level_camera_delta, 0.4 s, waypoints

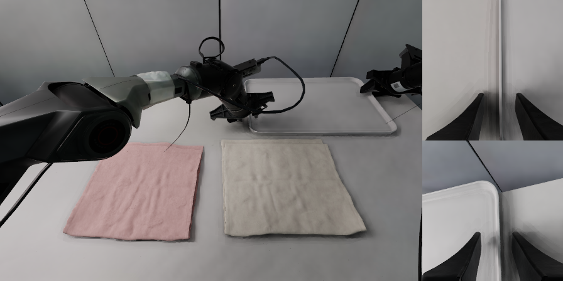R 468 412 592, -26 75 61, 93 36 -4, 37. L 82 409 493, 33 81 48, 93 -36 -4, 37. Camera 432, -3 72 70, 100 5 0

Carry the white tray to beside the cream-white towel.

R503423461499499501560 L446426473500500499560
